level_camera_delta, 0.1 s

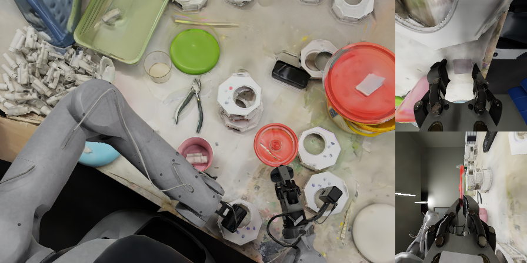R 216 1033 100, -21 0 98, 0 100 0, 5. L 6 1155 18, 1 100 1, -57 1 -82, 54. Camera 1167, 0 98 19, 100 0 0

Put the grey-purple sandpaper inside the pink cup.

R500500500500500500495 L496501497499500501492
